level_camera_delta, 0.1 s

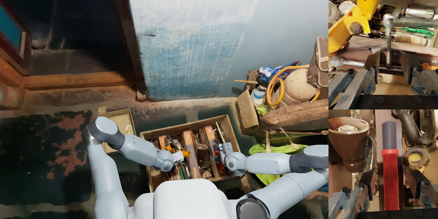R 308 1367 219, -7 97 25, 97 1 23, 45. L 29 1377 181, 14 99 9, 38 3 -93, 30. Camera 1537, -1 93 36, 100 1 0

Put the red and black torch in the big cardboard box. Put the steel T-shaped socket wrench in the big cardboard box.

R501476496500500500503 L498476499500500500503
